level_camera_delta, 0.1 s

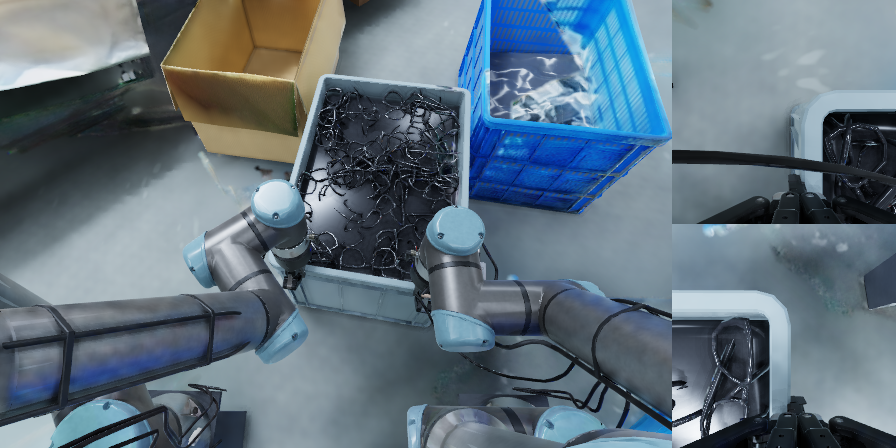R 155 773 225, -1 100 -1, -18 -1 -98, 0. L -104 774 274, 0 100 -1, 18 1 98, 0. Camera 1126, -3 89 45, 100 3 0

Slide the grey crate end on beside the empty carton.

R502499511501500500500 L503500510500500500500
